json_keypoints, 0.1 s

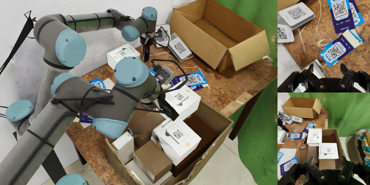R 379 -269 431, 47 2 -88, 2 -100 -1, 88. L 714 212 148, 6 14 -99, -61 -78 -15, 88. Camera -18 -615 1126, 41 50 -76, 77 -63 0
{"right": {"points": [322.7, -272.0, 537.6, 377.3, -215.7, 432.1, 379.8, -323.2, 430.8]}, "left": {"points": [706.5, 194.6, 267.0, 680.6, 170.0, 140.4, 746.6, 253.5, 156.4]}}

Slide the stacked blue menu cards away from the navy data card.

{"left": {"points": [766.0, 128.5, 221.2, 727.4, 85.9, 103.1, 815.9, 146.4, 101.0]}}
